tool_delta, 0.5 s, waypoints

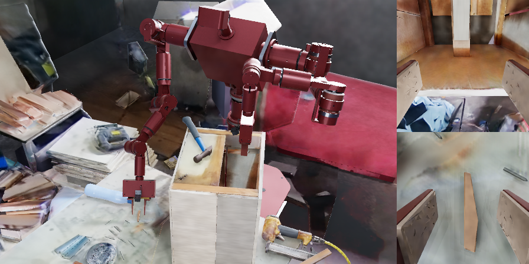R -264 1421 1450, -3 84 -54, -100 0 4, 44. L 170 975 1329, -1 100 0, 15 1 99, 65. Camera 1450, 0 56 83, 100 0 0

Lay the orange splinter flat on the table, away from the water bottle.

R489503509500496499501 L500500500500500500499
